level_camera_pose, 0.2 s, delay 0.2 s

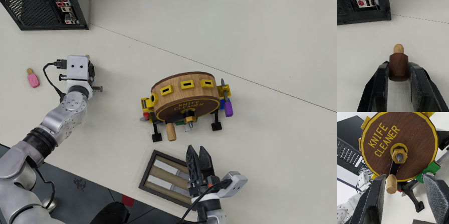R 62 812 170, -19 0 98, 59 80 11, 39. L -216 905 415, 0 49 87, 100 8 -4, 20. Camera 942, 0 95 30, 100 0 0
R515703292481500598559580511039 L446726354500549587600508496020

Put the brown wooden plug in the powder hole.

R516703292481500598559580511040 L456712342523553581587526458000
